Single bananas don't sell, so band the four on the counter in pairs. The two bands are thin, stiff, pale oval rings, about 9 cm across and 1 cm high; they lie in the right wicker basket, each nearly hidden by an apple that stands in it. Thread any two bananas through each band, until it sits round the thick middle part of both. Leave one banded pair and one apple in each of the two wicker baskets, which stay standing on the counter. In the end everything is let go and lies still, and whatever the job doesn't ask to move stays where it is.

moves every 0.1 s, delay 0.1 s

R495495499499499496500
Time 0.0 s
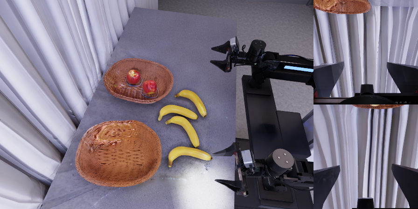C556 R565682445402504519481499402084 L548678310400502502498498400084

R491490498499499492500
R483479497498498488500
R477475498498498485500
R471480498498497483500
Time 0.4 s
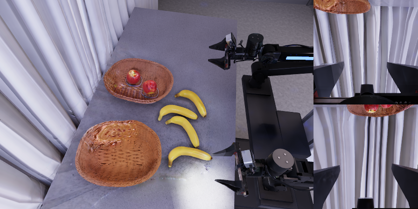C556 R561679444403516516483499401084 L548678310400502502498498400084

R468488498497497481500
R478495498498498487500
R477499498499499489500
R470501498498498487500
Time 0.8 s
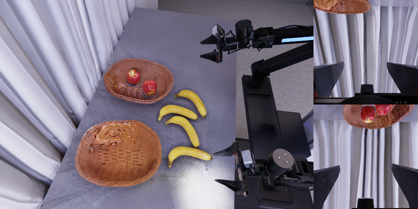C556 R549672443408538512487500401084 L548678310400502502498498400084

R468500498498498487500
R470507497499498488500
R469514496499498487500
R468518496499498487500
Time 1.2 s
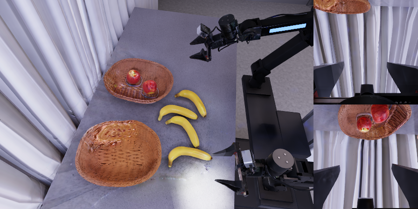C556 R537674442416553509490500401084 L548678310400502502498498400084

R470522495499498488500
R473525495499499490500
R473527495499499490500
R482516498500500494500
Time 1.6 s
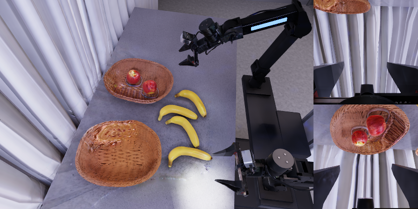C556 R526683440425566505493500400084 L548678310400502502498498400084

R483517498500500494500
R477521497499500492500
R474528496499499490500
R484519498499500493500
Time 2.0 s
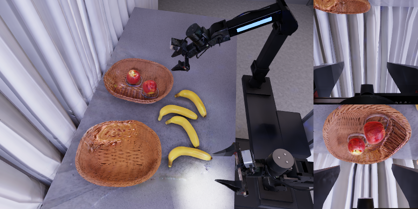C556 R518691438432573504495501400084 L548678310400502502498498400084

R483519497499500493500
R477523496499499492500
R474530494499499490500
R485521496499499492500
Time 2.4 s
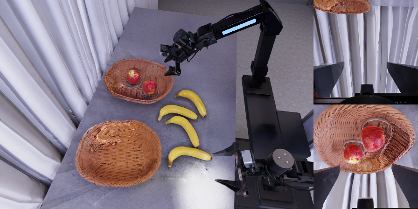C556 R509699437440580503496501400084 L548678310400502502498498400084

R486519497499499493500
R482520497500499493500
R483524496500499492500
R487521496500499492500
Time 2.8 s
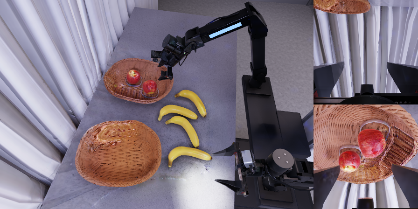C556 R503705436446584502497501400084 L548678310400502502498498400084

R490516498499499494500
R492514499499500495500
R493513498499500496500
R494512498500500496500
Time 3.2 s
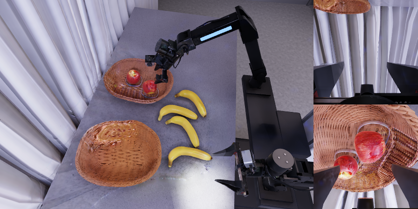C556 R498711435452588502499501400084 L548678310400502502498498400084

R495511498500500497500
R496511499499500497500
R495511499499500497500
R496511499499500497500
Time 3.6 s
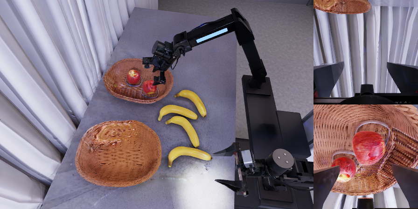C556 R496713434455589501499501400084 L548678310400502502498498400084

R498508499
R499506500
R500505500
R500506500
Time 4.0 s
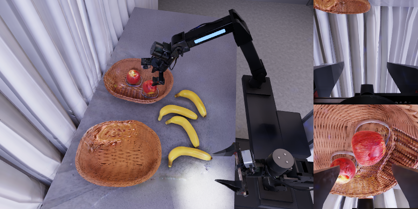C556 R495714434456590501499501400084 L548678310400502502498498400084

R500506500
R500506500
R500504500
R500502500
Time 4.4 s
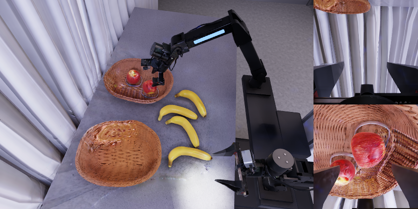C556 R495715434456590501500501400084 L548678310400502502498498400084

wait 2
R497509500
R494517499
R491527499501500500500
R488531499
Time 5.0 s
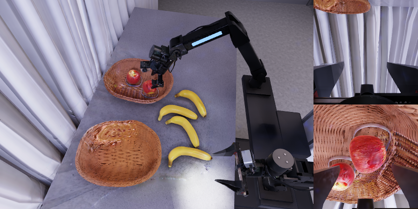C556 R494720434457590500500500400084 L548678310400502502498498400084

R489528500
R490521500
R493509500
R496502500
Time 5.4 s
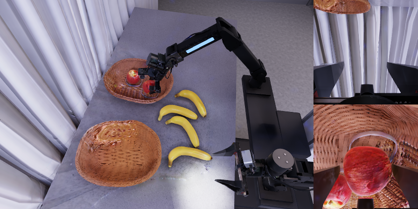C556 R491730434458591500500500400084 L548678310400502502498498400084

R498498500500500501460
R498499500500500500460
R499499501500500500460
R500500501500500500460
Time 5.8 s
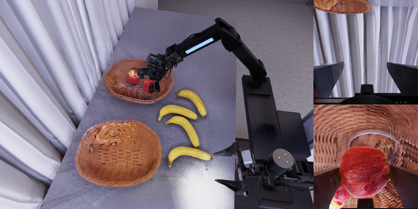C556 R491730433457590500500500400069 L548678310400502502498498400084

R500500500500500500460
R500500500500500500460
R501494500
R500487500
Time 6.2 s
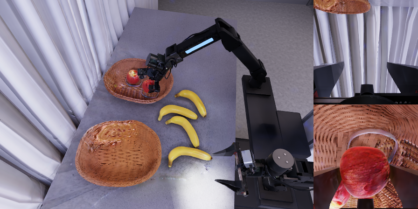C556 R491730433457590500500500400069 L548678310400502502498498400084

R500476500
R499466500
R499469500
R500477500
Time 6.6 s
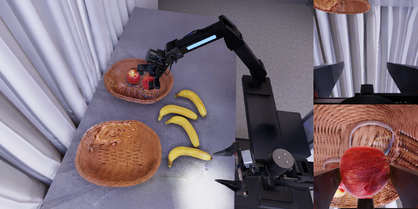C556 R491722434457590500500500400069 L548678310400502502498498400084

R502489500
R502495500
R500496500
R499496500
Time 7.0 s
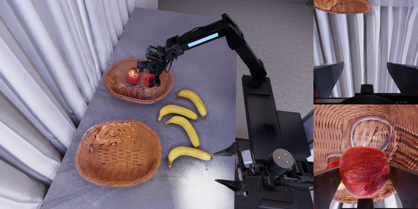C556 R491719434458591500500500400068 L548678310400502502498498400084

R499496500
R499496500
R499497500
R499498500
hold
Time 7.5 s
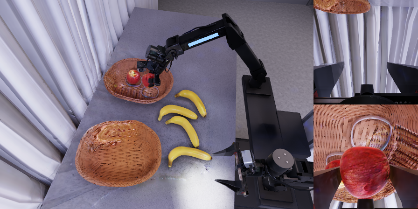C556 R491718434458591500500500400068 L548678310400502502498498400084

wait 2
R499490495500498501490
R498480491500496502490
R494470476500493505490
R492467463500490507490
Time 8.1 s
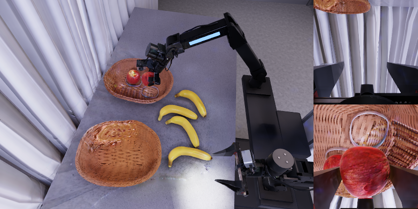C556 R490713432456590500501500400068 L548678310400502502498498400084

R492479457500490506490
R492491459499492504490
R493498463499494504490
R492502464499494504490
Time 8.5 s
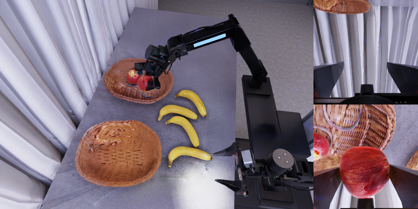C556 R487704416449586494513500401068 L548678310400502502498498400084

R491503463499495504490
R491504462499495504490
R491503462499495504490
R490502463499495504490
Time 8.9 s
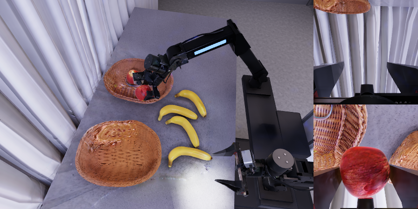C556 R485705403446583489520499402068 L548678310400502502498498400084

R490502464499495504490
R490503464500495505490
R490503464500495505490
R491503463500495505490
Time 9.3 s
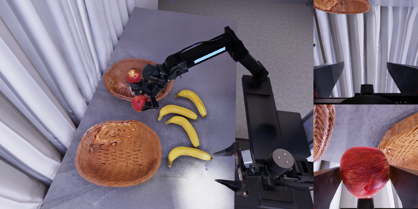C556 R481704387442580482528499404068 L548678310400502502498498400084

R491505463499495504490
R491507464499495504490
R491509465499495504490
R492513465499495504490
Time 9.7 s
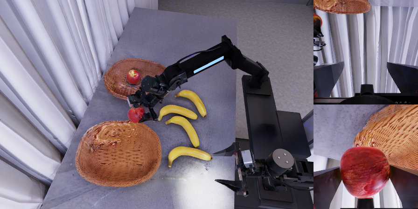C556 R478705372440576477535499406068 L548678310400502502498498400084

R492516465499495505490
R492518465499494505490
R492521467499494505490
R492523468499494504490
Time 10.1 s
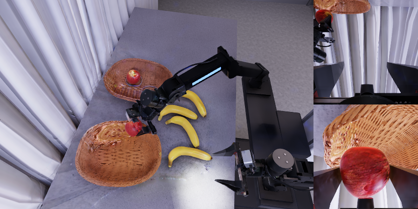C556 R476710358438572471542499409068 L548678310400502502498498400084

R493524469499494504490
R496517481500496503490
R497517487500497502490
R495517488499497503490
